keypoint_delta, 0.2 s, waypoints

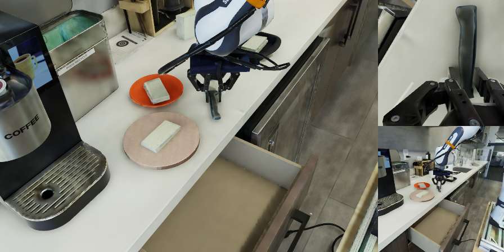R 41 579 731, 1 100 0, -100 1 0, 29. Camera 790, -3 68 73, 100 5 0

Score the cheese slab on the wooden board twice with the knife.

R498497500537500500463500500
